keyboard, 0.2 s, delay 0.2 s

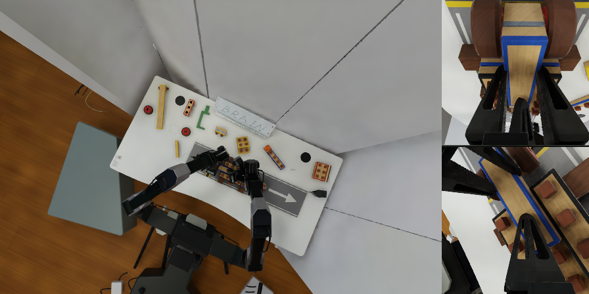R 44 1340 14, -63 72 28, 76 49 44, 0. L -12 1350 37, 25 96 -11, 41 0 91, 31. Camera 1430, 0 99 11, 100 0 0

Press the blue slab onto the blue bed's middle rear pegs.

R> d5 f22 s8 k3 l2 L> f1 x31
